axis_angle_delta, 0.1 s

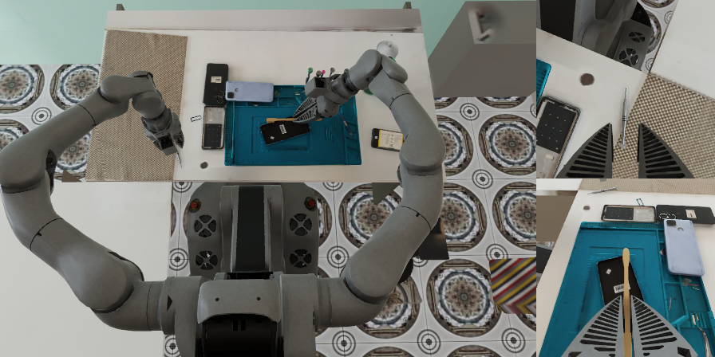R 583 -160 67, -3 56 -83, 100 5 0, 9. L 492 244 58, 0 1 -100, -35 94 1, 37. Camera -6 -43 1244, 31 -1 -95, -2 -100 1

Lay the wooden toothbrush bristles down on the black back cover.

right position: 0.0 0.1 -0.6; rotation: 0.53 0.41 -0.74 0.2; gripper: 0.0
left position: 0.2 -0.1 0.1; rotation: -0.78 -0.63 -0.01 0.3; gripper: 3.8
